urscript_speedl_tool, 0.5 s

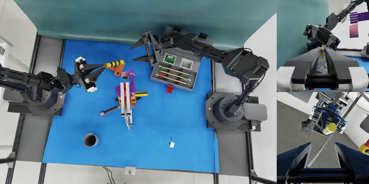R -14 792 378, -95 8 -30, 29 53 -79, 42. L -144 773 309, 90 -27 35, 39 11 -91, 6. Camera 1047, 1 97 25, 100 -1 0

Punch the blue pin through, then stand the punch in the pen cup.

speedl(in_tool([0.012, -0.001, 0.033, 0.09, -0.01, 0.13]), a=5) # right
rq_move(92) # right
speedl(in_tool([-0.008, -0.012, 0.021, 0.03, 0.07, -0.01]), a=5) # left
rq_move(255) # left
